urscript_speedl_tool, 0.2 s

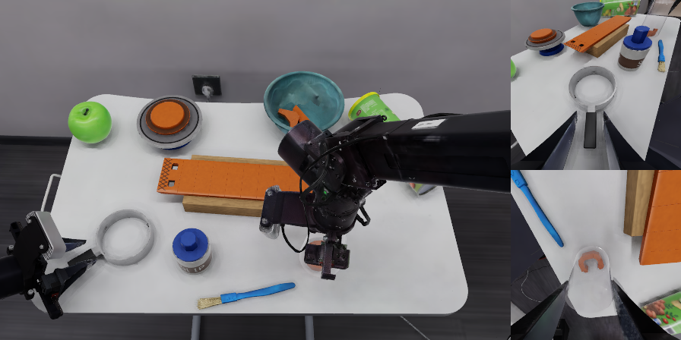R 102 634 267, 0 100 0, 17 0 99, 60. L -289 672 260, 68 52 51, 57 5 -82, 35. Camera 708, -1 85 53, 100 1 0

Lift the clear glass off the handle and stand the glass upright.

speedl(in_tool([0.001, -0.001, 0.000, 0.00, 0.00, 0.00]), a=5) # right
rq_move(124) # right
speedl(in_tool([0.052, -0.005, -0.073, 0.00, 0.01, 0.03]), a=5) # left
rq_move(150) # left
